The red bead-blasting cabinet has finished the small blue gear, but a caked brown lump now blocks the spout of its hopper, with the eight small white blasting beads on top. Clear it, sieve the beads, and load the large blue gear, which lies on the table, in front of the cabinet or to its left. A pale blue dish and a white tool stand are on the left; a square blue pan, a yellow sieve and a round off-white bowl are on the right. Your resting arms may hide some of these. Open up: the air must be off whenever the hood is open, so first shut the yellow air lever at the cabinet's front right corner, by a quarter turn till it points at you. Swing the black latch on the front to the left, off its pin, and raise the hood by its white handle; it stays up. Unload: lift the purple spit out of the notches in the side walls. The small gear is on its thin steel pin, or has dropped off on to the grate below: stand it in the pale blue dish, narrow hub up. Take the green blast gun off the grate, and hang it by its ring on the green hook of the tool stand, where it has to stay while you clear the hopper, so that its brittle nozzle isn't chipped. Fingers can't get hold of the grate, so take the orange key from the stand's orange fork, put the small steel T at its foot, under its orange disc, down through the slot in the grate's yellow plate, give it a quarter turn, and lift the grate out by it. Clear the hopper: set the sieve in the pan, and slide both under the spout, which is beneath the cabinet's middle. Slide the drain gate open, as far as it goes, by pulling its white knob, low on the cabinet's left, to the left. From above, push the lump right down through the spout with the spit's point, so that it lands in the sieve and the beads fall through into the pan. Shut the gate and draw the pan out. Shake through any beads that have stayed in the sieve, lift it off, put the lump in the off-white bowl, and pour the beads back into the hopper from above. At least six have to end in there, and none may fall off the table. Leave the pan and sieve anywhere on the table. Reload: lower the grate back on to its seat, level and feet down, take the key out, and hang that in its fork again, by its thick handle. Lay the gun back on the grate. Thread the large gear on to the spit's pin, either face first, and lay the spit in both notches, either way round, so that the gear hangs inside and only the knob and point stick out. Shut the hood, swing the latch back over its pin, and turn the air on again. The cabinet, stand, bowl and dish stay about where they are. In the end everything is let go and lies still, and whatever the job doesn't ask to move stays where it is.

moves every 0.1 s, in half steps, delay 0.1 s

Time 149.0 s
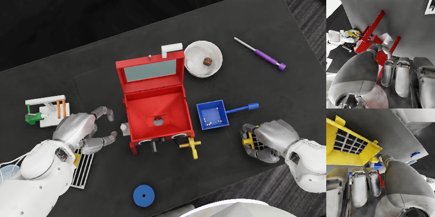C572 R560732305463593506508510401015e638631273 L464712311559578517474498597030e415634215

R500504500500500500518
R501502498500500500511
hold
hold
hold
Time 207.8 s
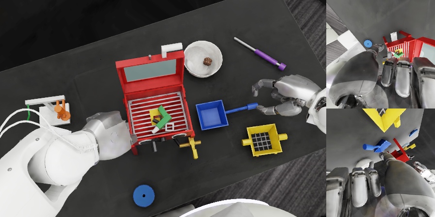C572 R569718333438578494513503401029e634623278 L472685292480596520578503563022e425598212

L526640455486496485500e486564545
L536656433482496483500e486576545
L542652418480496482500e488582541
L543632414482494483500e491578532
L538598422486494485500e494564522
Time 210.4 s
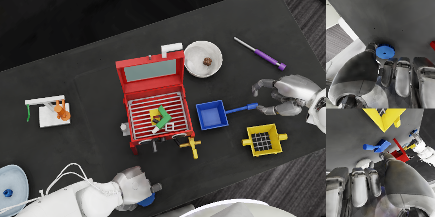C572 R569718333438578494513503401029e634623278 L484736268500600499574500567059e421624223

L481462493500496493490
L462424485500490484490
L470408492500486479490
L486402496501486478490
L496400500501486478490
L499398502500486477490
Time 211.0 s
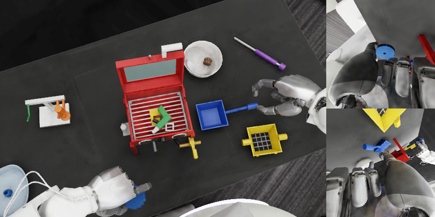C572 R569718333438578494513503401029e634623278 L479712265519598500565487575059e414617206

L499442502501492487490
L499488502
hold
hold
L504498500498500496490e499504502
L520494505496498486490e497512505
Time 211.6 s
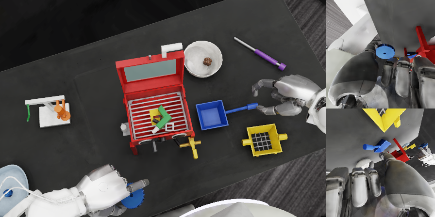C572 R569718333438578494513503401029e634623278 L479705266525597501561483577059e413617198

L540486511495494472490e496524511
L552478518492488461490e495536513
L557470526493484452490e495548513
L555462536492482445490e496556511
L543454546493476440490e497562510
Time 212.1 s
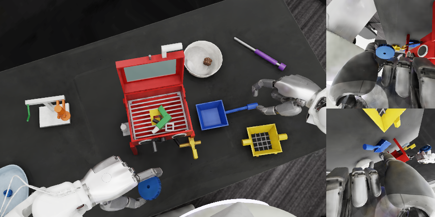C572 R569718333438578494513503401029e634623278 L492697273561579501541467585059e412627201

L526452552494470439490e499564502
L503456559494466439490e499566497
L480464562494462441490e502564492
L461474560493460448490e505560487
L447486552494460455490e505552484
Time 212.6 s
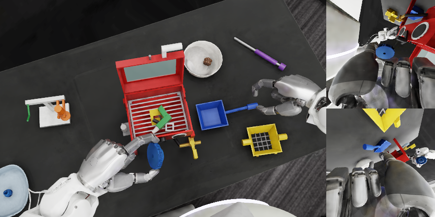C572 R569718333438578494513503401029e634623278 L491685290590536526488463592059e412643200

L440496544495462460490e506544482
L442502533495468469490e505536484
L453506521496476479490e504524486
L472506512499486490490e502514492
L491502504500494496490e501506498
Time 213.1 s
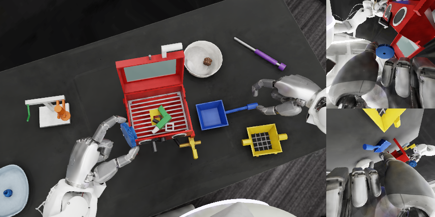C572 R569718333438578494513503401029e634623278 L478685298586515549456473586059e413651197

L497500501
hold
hold
hold
R504502509501504498500e498500503
R513510537501514494500e490502510
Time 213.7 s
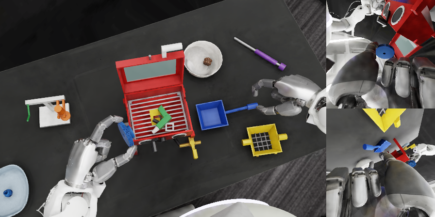C572 R569718334439579495512504401029e632623279 L477685298586514550455473585059e413652196

R524520571501528487500e478504522
R531526594501538482500e469508530
R538526607501546482500e462512534
R540526606500552484500e457514535
R540524599500554484500e452518535
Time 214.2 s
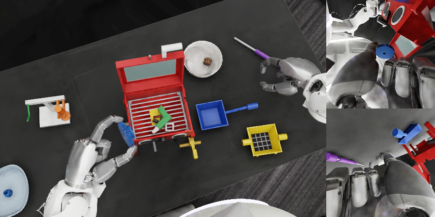C572 R579725359454587517473505404029e625626286 L477685298586514550455473585059e413652196

R537522584499552486500e453520530
R529522565498550492500e455522527
R521520547497542494500e460520521
R515514530496532495500e470516515
R507508516498518499500e482510508
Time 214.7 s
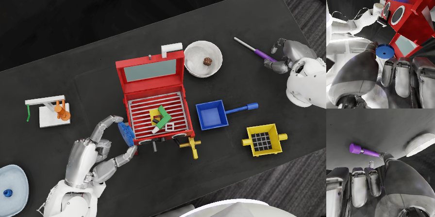C572 R587730376473591531436507424029e614630292 L477685298586514549455473585059e413652196

R501504505e494504503
hold
hold
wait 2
R497508501
R496516502
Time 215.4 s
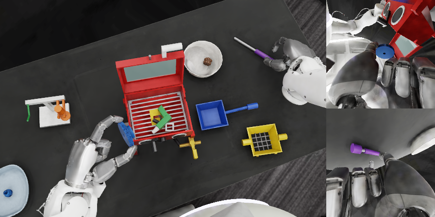C572 R587731377473591532434507425029e612632293 L477685298586514549455473585059e413652196

R495518504
R497520505
R495520504
R496520502
R497512501500500500470
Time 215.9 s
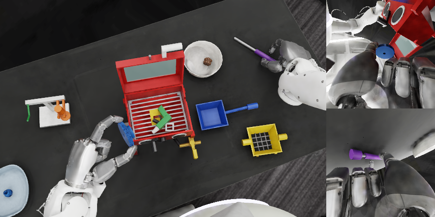C572 R586736378473591532434507425029e609636294 L477685298586514549455473585059e413652196

R498504499500502500470
R500500500500502500492
R500500500500500500492
R500500500500500500492
R500454493500498500492
R499408486500494500492
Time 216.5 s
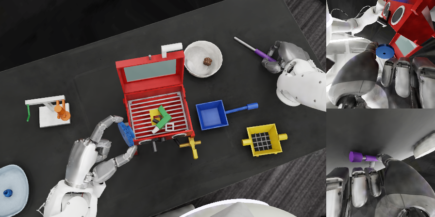C572 R585733377473591531434506425011e612634293 L477685298586514549455473585059e413652196

R499408458505484503492
R494426423507474504492
R499460453505486503492
R501490494
hold
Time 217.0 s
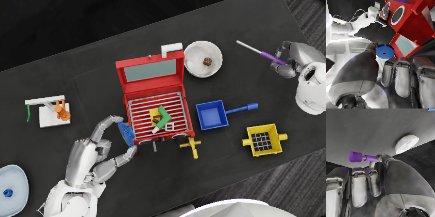C572 R584718366468589531444508418011e623620286 L477685298586514549455473585059e413652196

hold
R487492495500492500492e501494498
R452476475503476502492e507484492
R413456447510458503492e512472486
R386436421512444507492e518464480
R374424395513436510492e522462474
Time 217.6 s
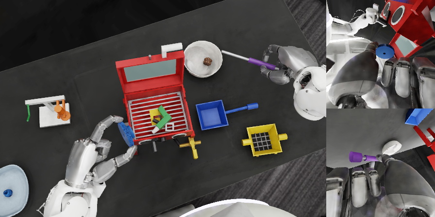C572 R567709355456587524471512405011e626615284 L477685298586514549455473585059e413652196

R377422376515436511492e523466472
R392426375515442511492e519472474
R419438396513454510492e516480479
R455462435508472507492e510488487
R484486475503490502492e503496495
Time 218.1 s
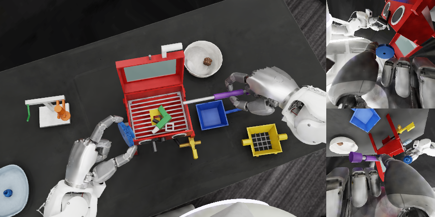C572 R542692326441580509516523404011e630608278 L477685298586514549455473585059e413652196

R498498496
hold
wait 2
R486496501502496501492e492500507
R448488498504488500492e469496526
R403482488507478500492e442494545
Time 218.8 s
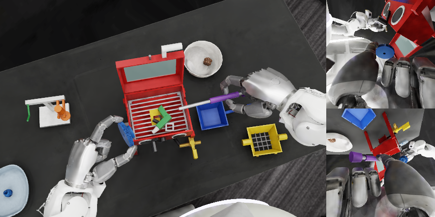C572 R536690326440580508521525406011e626608281 L477685298586514549455473585059e413652196

R377482473508474502492e426500552
R381486462504476505492e429506547
R419492467500484504492e453508530
R470498485499494502492e482504511
R497502498
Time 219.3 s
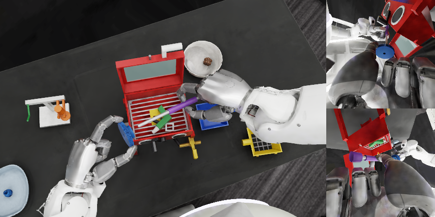C572 R512687319437578500536529411011e614608290 L477685298586514549455473585059e413652196

hold
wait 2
R497498498
R495498497
R495498497500498500492
R495498497
